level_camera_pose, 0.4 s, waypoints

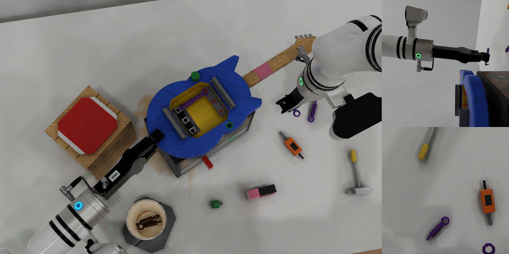R 193 948 328, -6 99 9, -88 -1 -47, 8. L -59 886 244, 70 0 72, 0 100 0, 18. Camera 1037, 0 96 29, 100 0 0
R548737332494599509412499453008 L485722311570500572500600500018

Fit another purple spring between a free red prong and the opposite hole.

R537712331491600503454498411000 L485722311570500572500600500000
